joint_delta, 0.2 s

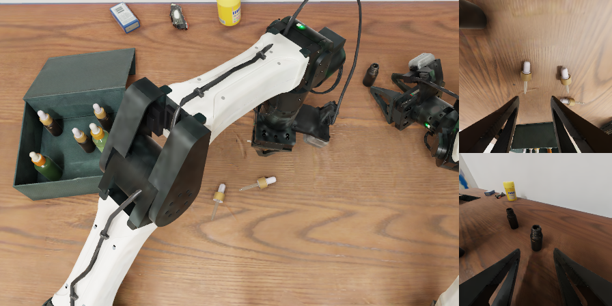R joints -16 132 55 51 -49 -19, 493 -261 39, 78 55 -29, 58 -82 -1, 52. L joints -40 138 120 -79 -8 51, 348 -20 66, -1 18 -98, -100 4 1, 48. Camera 6 -4 711, 44 7 -90, 5 -100 -5

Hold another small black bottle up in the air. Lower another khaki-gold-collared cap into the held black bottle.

R500500500500500500501 L488563611464491580501
